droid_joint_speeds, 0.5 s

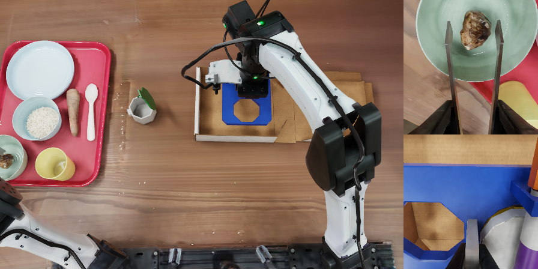R joints 26 126 113 -76 0 -63, 391 -70 119, 0 0 -100, 100 -4 0, 8. L joints 48 120 105 -85 1 -3, 234 523 126, -11 -17 -98, 80 -61 2, 34. Camera 45 44 905, 29 0 -96, -2 -100 -1

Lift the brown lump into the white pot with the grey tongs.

[0.00, 0.00, 0.00, 0.00, 0.00, 0.00, 1.00, 0.00, 0.01, -0.15, 0.18, 0.00, -0.01, 0.65]
